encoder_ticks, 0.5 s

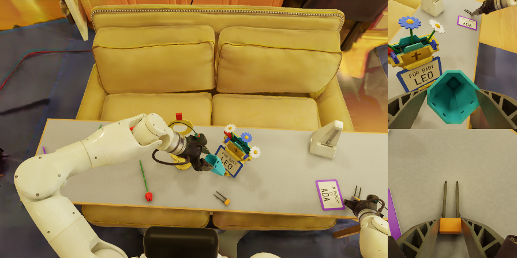R joints -14 4 -37 -66 104 2 11, 323 -717 218, 61 -26 -75, -39 -92 0, 25. L joints -27 -50 31 -102 -98 32 -30, 390 -70 468, -3 -68 -73, -94 -22 24, 62. Camera 12 -34 1450, 46 2 -89, 4 -100 -1
1889,2096,1623,1293,3236,2070,2174,25,1738,1478,2402,883,930,2416,1709,62

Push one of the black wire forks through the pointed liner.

1922,2191,1732,1189,3086,2194,2153,0,1738,1478,2402,883,930,2416,1709,21
